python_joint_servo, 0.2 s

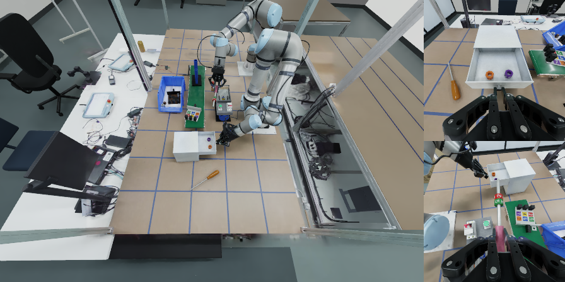R joints 132 -67 86 -133 -72 -36, 397 284 265, 7 50 -87, 99 -14 0, 21. L joints -14 -85 -145 -26 52 66, 378 653 141, 64 5 -76, 7 -100 0, 15. Camera 461 1142 1032, -4 -49 -87, -100 0 5
right.servo_j([2.304, -1.166, 1.497, -2.324, -1.248, -0.620])
right.gripper.move(0.021)
left.servo_j([-0.246, -1.483, -2.525, -0.449, 0.904, 1.158])
left.gripper.move(0.015)

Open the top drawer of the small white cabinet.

right.gripper.move(0.000)
left.servo_j([-0.234, -1.470, -2.529, -0.469, 0.901, 1.174])
left.gripper.move(0.000)
